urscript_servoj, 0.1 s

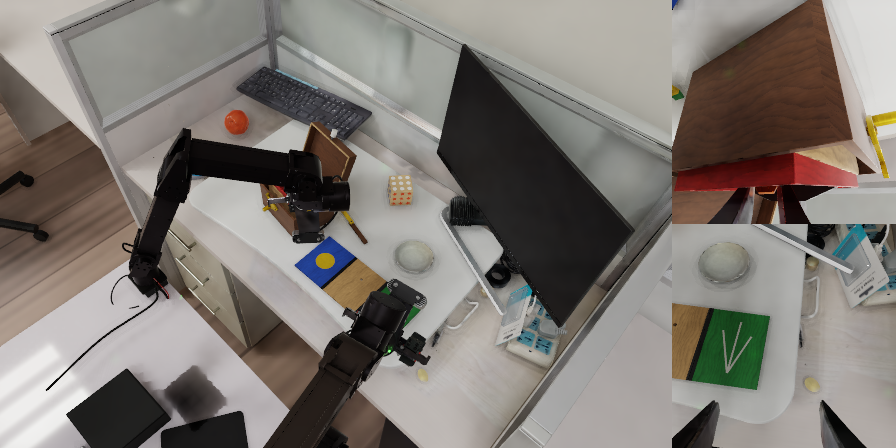R joints 11 45 46 -44 3 2, 250 -258 152, 70 10 -71, 14 -99 0, 62. L joints -40 115 101 -75 -41 87, 373 134 101, 39 50 -78, -79 61 0, 18. Camera -150 -491 1063, 43 43 -79, 71 -70 0
servoj([0.2004, 0.7803, 0.7972, -0.7655, 0.0513, 0.0301]) # right
rq_move(73) # right
servoj([-0.6960, 2.0135, 1.7670, -1.3169, -0.7186, 1.5161]) # left
rq_move(203) # left

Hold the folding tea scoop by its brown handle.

rq_move(70) # right
servoj([-0.6901, 1.9874, 1.8376, -1.3614, -0.6742, 1.4985]) # left
rq_move(184) # left
